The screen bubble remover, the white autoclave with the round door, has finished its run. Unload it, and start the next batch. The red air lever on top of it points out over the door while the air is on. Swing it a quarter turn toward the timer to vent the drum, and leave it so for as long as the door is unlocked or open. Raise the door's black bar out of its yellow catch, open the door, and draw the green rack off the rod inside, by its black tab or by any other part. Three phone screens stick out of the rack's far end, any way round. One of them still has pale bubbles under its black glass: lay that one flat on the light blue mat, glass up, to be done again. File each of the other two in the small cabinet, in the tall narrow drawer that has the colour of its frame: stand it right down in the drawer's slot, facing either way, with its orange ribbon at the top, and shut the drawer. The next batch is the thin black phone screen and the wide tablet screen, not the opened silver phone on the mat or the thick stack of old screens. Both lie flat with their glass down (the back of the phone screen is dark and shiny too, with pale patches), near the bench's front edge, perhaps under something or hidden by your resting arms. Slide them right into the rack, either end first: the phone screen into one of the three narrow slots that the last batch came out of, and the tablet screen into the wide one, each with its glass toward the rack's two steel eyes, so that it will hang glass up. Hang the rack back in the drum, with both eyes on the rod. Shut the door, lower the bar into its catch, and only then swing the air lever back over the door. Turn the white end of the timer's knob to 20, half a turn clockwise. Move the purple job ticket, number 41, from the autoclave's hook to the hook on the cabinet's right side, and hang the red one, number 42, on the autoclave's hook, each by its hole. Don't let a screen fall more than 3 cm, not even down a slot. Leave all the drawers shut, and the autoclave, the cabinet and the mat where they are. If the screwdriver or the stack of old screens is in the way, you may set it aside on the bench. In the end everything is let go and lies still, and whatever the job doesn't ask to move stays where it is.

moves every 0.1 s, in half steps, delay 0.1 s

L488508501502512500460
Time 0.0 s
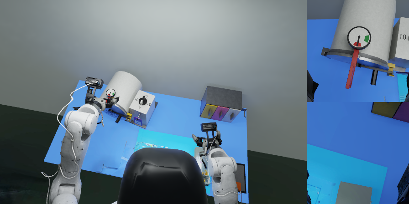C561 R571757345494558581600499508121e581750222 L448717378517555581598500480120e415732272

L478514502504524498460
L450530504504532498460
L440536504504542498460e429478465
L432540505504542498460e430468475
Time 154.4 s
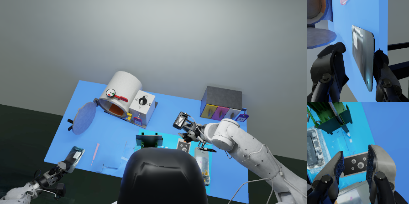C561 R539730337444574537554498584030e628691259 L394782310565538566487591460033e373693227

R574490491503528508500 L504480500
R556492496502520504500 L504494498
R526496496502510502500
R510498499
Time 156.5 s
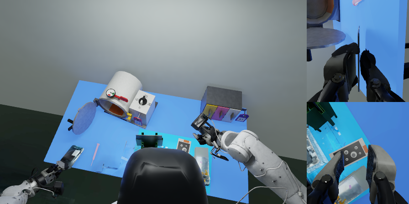C561 R553728336448570549569499573030e634687243 L394774311565538566488591460002e371683230

L534454500487494489499e508494421
L557428506476484478499e518510368
L578404526476476468499
L599408531471478466499
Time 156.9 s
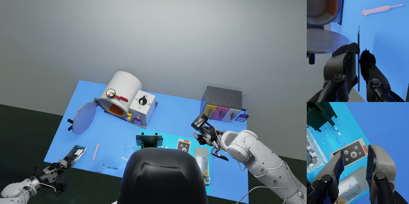C561 R553728336448570549569499573030e634687243 L402765312565540565501585448002e373680219

L612418520466484470499e523516434
L613422516466490476499e524530444
L616414520471494482499
L619418515469500488499
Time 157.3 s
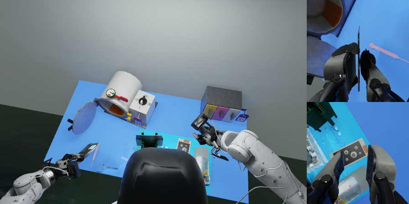C561 R553728336448570549569499573030e634687243 L423751316565545562523566428002e376682209

L621424509468504496499
L621428507468510502499e479514566
L623430507469514508499e472498606
L623430509471516514499
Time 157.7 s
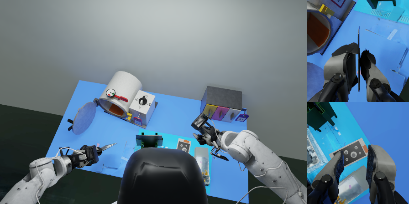C561 R553728336448570549569499573030e634687243 L447737318566558547524543413002e374682219

L623434507471520520499
L621438509474520524499
L618440517474518528499
L618442521474518528499
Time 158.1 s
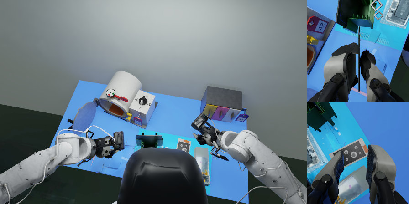C561 R553728336448570549569499573030e634687243 L472725318561576523510522403002e375667253

L616442530478514528499
L617444536478512528499e651382623
L595480533486508521499e633420587
L566518531491504515499
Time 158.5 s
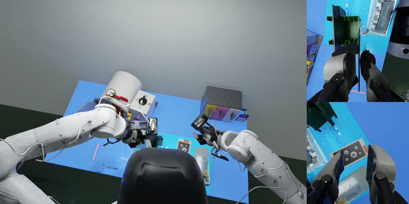C561 R553728336448570549569499573030e634687243 L498715323546589501496503400002e399646284

L529548514492500507499
L507554508
L496534502
L498512498
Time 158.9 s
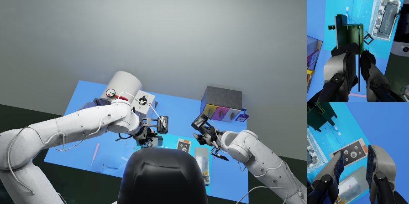C561 R553728336448570549569499573030e634687243 L501722325543590499496500400002e408644291

hold
hold
L498508504
L494518504500498500499
L494524502
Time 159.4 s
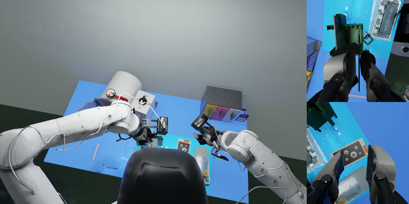C561 R553728336448570549569499573030e634687243 L501724325543590499497500400002e408645291

L496522500
L498526500
L498532500
L498546498
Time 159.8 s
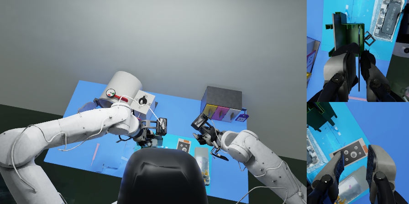C561 R553728336448570549569499573030e634687243 L501729326544590499497500400002e408647292

L500560496
L498568496
L498568496
L498562498
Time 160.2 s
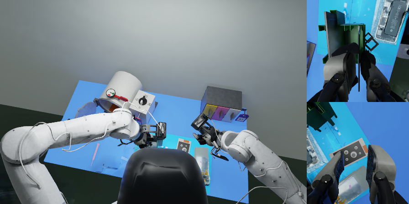C561 R553728336448570549569499573030e634687243 L501740325544590499497501400002e409652295

L498556500
L500542500
L500530498
L498516500
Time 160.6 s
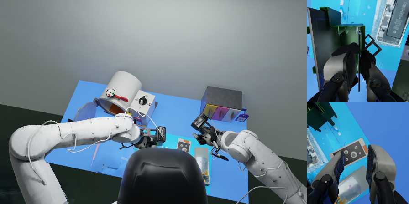C561 R553728336448570549569499573030e634687243 L501750325543590499497500400002e410656297

L498506502
hold
hold
hold
L500500500500500500515
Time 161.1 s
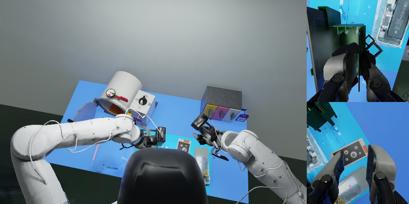C561 R553728336448570549569499573030e634687243 L501751325543590499497500400002e411657298

L500502500500500500515
L500502500500500500512
hold
hold
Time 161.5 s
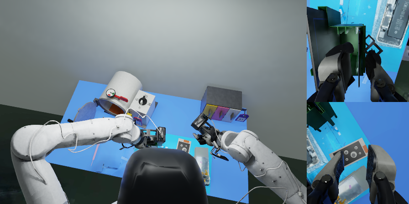C561 R553728336448570549569499573030e634688244 L501751325543590499497500400015e411656298

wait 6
R478514502496488498500 L500474500
R458528503494478496500 L500448500
R430546503490464495500 L478424508502488500500
R412558502487452493500 L453418511502474500500
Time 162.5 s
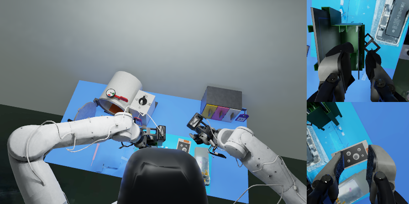C561 R546733336443573538557501582030e630690253 L499744325543590499501499400015e407654294

R398566501490446495500 L419424522506458498500
R394570502494444496500 L396432528508446495500
R400564503500448498500 L382448529511444491500
R406558507504454498500e425546574 L380458529515448485500
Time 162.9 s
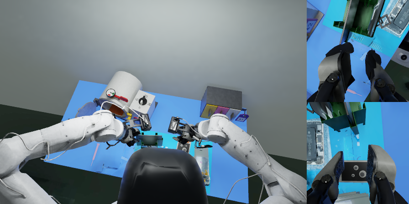C561 R528744336436576514525502597030e621697269 L482732330542589517531503405015e393651281

R428542507504466500500e438538553 L378468525518450479500
R446528506502476502500 L375470523522450474500
R474514506502490502500 L377470521522452470500
R490506501 L377470521524452466500
